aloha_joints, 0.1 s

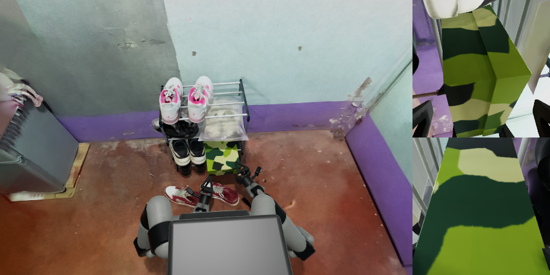R joints 26 50 -13 -112 111 7 -27, 415 -161 275, 89 46 0, 0 -1 -100, 81. L joints 12 33 -60 -94 110 -38 -52, 353 -9 262, 92 -32 22, -21 6 97, 88. Camera -129 15 1448, 54 -1 -84, -6 -100 -2
[0.209, 0.572, -1.048, -1.645, 1.928, -0.659, -0.904, 0.98, 0.452, 0.868, -0.231, -1.960, 1.944, 0.118, -0.475, 0.90]

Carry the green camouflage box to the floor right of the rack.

[0.207, 0.518, -1.028, -1.589, 1.927, -0.629, -0.929, 1.00, 0.452, 0.868, -0.231, -1.960, 1.944, 0.118, -0.476, 0.46]
